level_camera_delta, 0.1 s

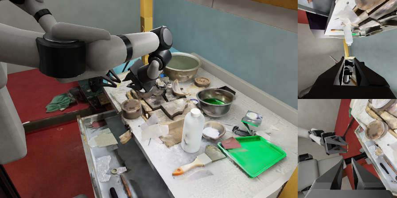R -78 408 694, -68 57 46, 57 81 -15, 22. L -125 435 736, 86 35 -39, 46 -15 88, 26. Camera 839, 0 57 82, 100 0 0

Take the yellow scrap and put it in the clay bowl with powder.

R500499502501500500500 L501496498500501499498
